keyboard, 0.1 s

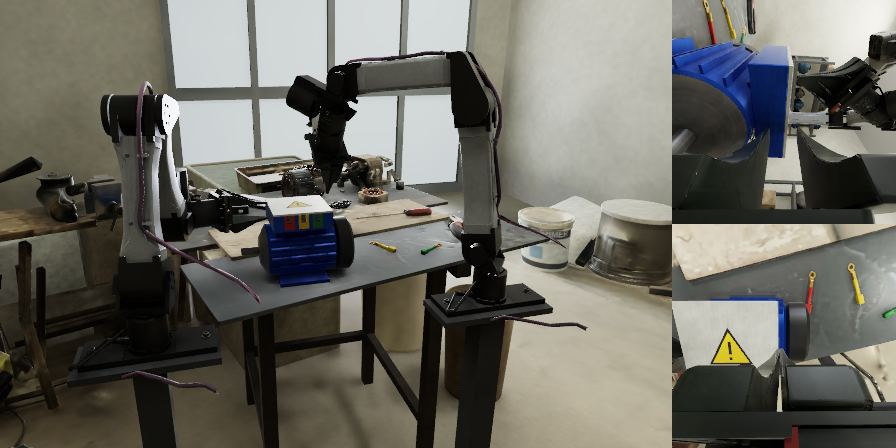R -21 285 1099, -14 84 52, 96 0 26, 0. L -163 327 1050, 87 2 50, -1 -100 6, 30. Camera 484, 0 32 95, 100 0 0

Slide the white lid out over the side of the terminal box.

R> f1 L> s1 x1
